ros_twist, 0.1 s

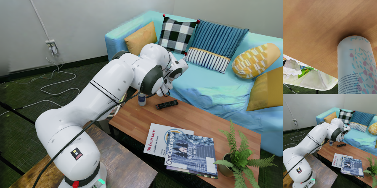R 579 116 116, -58 50 -64, -66 -75 2, 82. Camera -26 -309 887, 55 42 -73, 60 -80 -1

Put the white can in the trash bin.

twist: {linear: {x: -0.030, y: 0.025, z: -0.031}, angular: {x: 0.00, y: 0.00, z: 0.00}}
gripper: {position: 0.078}
